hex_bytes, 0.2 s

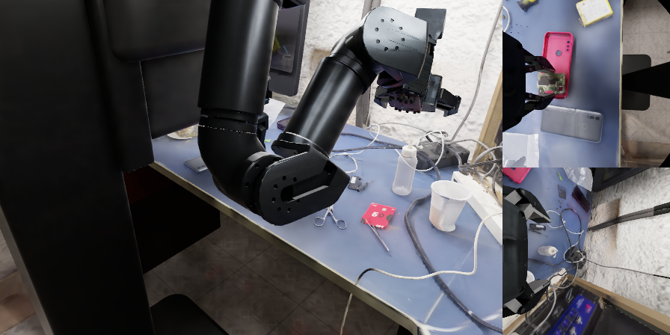R 332 282 718, 41 59 69, 87 -3 -49, 107. L -3 480 886, 0 100 0, -72 0 69, 46. Camera 516, 0 51 86, 100 0 0

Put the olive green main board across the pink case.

8008008008008008000007F180583081480C91E9F1
